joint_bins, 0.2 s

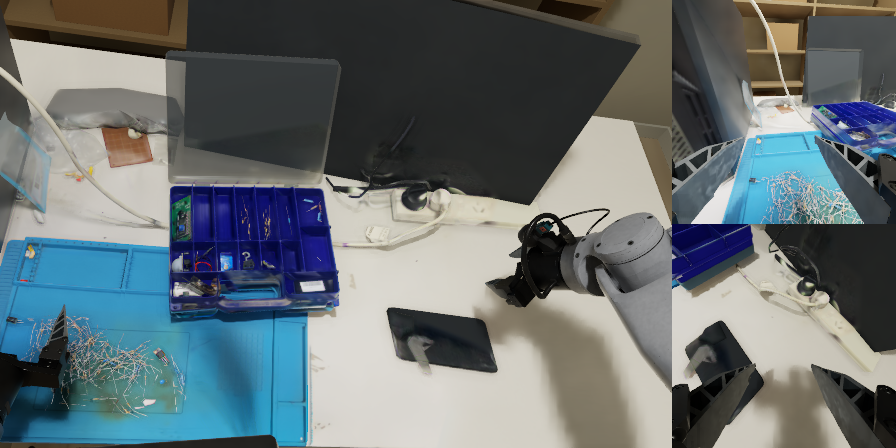R joints 28 -1 -46 -83 43 20 45, 419 -478 115, 44 20 -87, 66 -73 16, 64. L joints 137 -64 -90 -135 -20 11 8, 357 183 134, 95 -18 -26, -18 -98 1, 83. Camera 1 -6 893, 52 -23 -82, -12 -97 20

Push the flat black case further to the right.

128 122 128 117 109 128 141 180 128 128 128 128 128 128 128 255
